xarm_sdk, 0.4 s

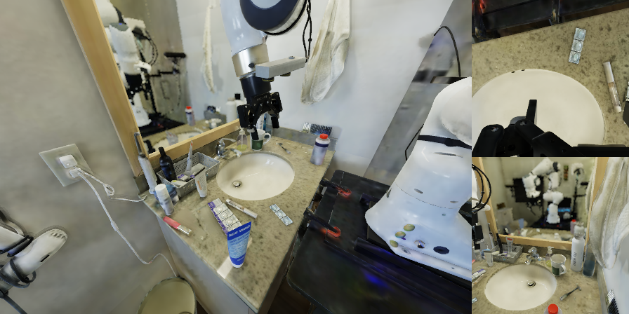R 380 103 264, -28 -8 -96, 20 97 -15, 87. Camera 181 502 440, 54 -68 -51, -79 -62 0
arm.set_servo_cartesian([380.1, 103.0, 263.6, -171.4, -14.9, 166.1])
arm.set_gripper_position(850)

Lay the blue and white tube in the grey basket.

arm.set_servo_cartesian([372.7, 162.7, 238.6, -174.9, -22.2, 162.7])
